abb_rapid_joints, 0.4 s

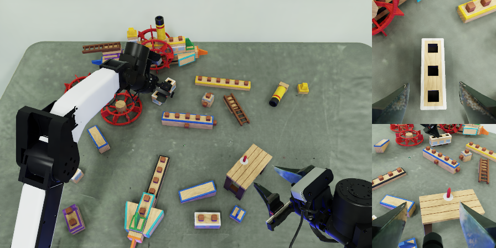R joints 15 30 24 -19 -20 -10, 231 -182 171, 71 54 -45, 61 -79 0, 57. L joints -19 139 122 -35 7 11, 580 82 64, 50 -31 -81, -52 -85 1, 57. Camera -7 -8 715, 57 0 -82, 1 -100 0
T_ROB_R: MoveAbsJ [14.9,29.8,23.6,-19.5,-20.4,-10.3], vmax, fine, tool0;
T_ROB_R: g_MoveTo 56.6;
T_ROB_L: MoveAbsJ [-19.0,139.2,121.9,-35.4,7.1,10.6], vmax, fine, tool0;
T_ROB_L: g_MoveTo 56.7;

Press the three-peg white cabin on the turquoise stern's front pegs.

T_ROB_R: g_MoveTo 57.4;
T_ROB_L: MoveAbsJ [-18.9,142.8,123.5,-33.5,7.1,10.7], vmax, fine, tool0;
T_ROB_L: g_MoveTo 57.8;
